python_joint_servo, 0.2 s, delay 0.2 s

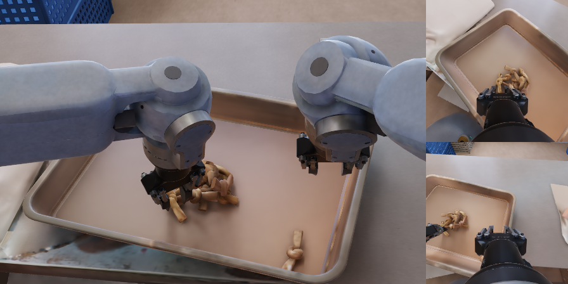R joints 30 34 -70 103 137 -31 58, 569 -243 98, 44 0 -90, 0 -100 0, 36. L joints 156 80 -111 -75 -159 -14 -81, 558 -2 30, 26 17 -95, 56 -83 0, 27. Camera 0 -198 705, 71 15 -69, 11 -99 -11
right.servo_j([0.520, 0.594, -1.216, 1.789, 2.384, -0.544, 1.006])
right.gripper.move(0.036)
left.servo_j([2.728, 1.391, -1.941, -1.316, -2.771, -0.244, -1.421])
left.gripper.move(0.027)

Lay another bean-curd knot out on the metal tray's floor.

right.gripper.move(0.037)
left.servo_j([2.735, 1.394, -1.937, -1.311, -2.767, -0.246, -1.415])
left.gripper.move(0.022)
